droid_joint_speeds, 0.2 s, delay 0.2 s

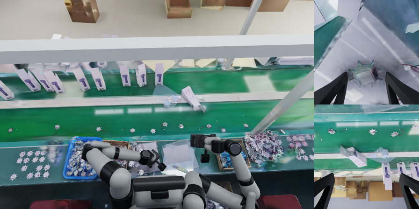R joints 48 76 110 -141 20 -67 -90, 281 -253 311, 57 1 -82, 1 100 2, 89. L joints -58 36 -101 -123 -27 45 -57, 245 26 14, -1 1 -100, -73 68 1, 50. Camera -117 23 1246, 56 -4 -83, -4 -100 2

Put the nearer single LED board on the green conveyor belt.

[0.00, 0.00, 0.00, 0.00, 0.00, 0.00, 0.00, 0.01, 0.00, 0.00, 0.00, 0.00, 0.00, 0.00, 0.00, 0.62]
